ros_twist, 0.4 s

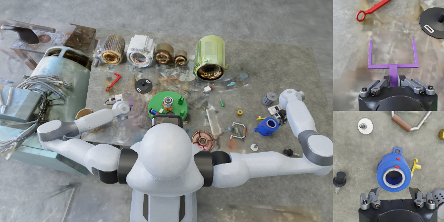R 380 -678 155, 9 -24 -97, 93 36 -1, 69. L 486 292 48, 48 13 -87, 27 -96 0, 18. Camera -170 2 1291, 46 0 -89, 2 -100 1

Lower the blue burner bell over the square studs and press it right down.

right_twist: {linear: {x: -0.001, y: 0.005, z: -0.019}, angular: {x: 0.00, y: 0.00, z: 0.00}}
right_gripper: {position: 0.078}
left_twist: {linear: {x: 0.000, y: 0.002, z: 0.001}, angular: {x: 0.00, y: 0.00, z: 0.00}}
left_gripper: {position: 0.000}
